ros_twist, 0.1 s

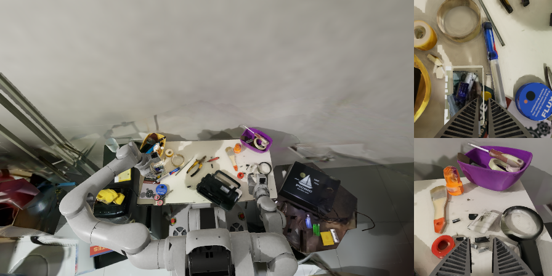R 426 -283 36, 76 -2 -64, -7 -100 -5, 35. L 475 294 42, 6 -16 -98, -94 -34 0, 12. Camera -82 -3 1302, 53 -2 -85, -6 -100 -2

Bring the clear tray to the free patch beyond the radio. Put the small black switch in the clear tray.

right_twist: {linear: {x: 0.012, y: 0.000, z: 0.000}, angular: {x: 0.00, y: 0.00, z: 0.00}}
right_gripper: {position: 0.036}
left_twist: {linear: {x: -0.006, y: -0.001, z: -0.019}, angular: {x: 0.00, y: 0.00, z: 0.00}}
left_gripper: {position: 0.013}
